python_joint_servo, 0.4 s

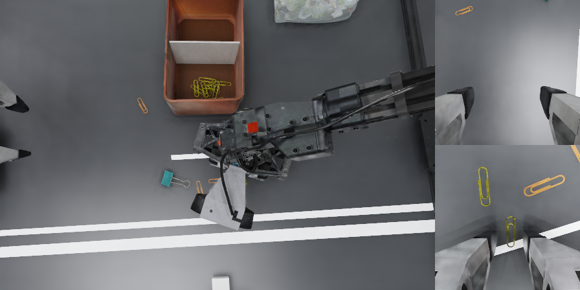R joints 0 28 11 0 54 -68, -10 -48 12, 1 -1 -100, 36 93 0, 23. L joints 7 -51 57 -3 53 3, 18 257 184, 3 -51 -86, -100 -8 1, 56. Camera -130 6 714, 21 -2 -98, -6 -100 1
right.servo_j([-0.001, 0.484, 0.189, -0.005, 0.945, -1.182])
right.gripper.move(0.023)
left.servo_j([0.122, -0.883, 1.002, -0.044, 0.920, 0.050])
left.gripper.move(0.056)

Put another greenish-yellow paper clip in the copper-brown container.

right.servo_j([-0.002, 0.495, 0.192, -0.005, 0.928, -1.184])
right.gripper.move(0.007)
left.gripper.move(0.057)
